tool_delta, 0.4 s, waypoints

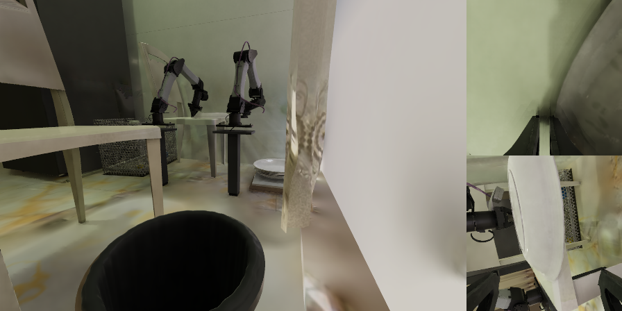R 21 -3 1362, -79 35 50, 28 94 -20, 79. L -321 26 1505, -28 96 3, 95 28 -17, 7. Camera 456, 0 23 97, 100 0 0

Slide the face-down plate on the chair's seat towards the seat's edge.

R497497549510500499501 L499466450497513497553
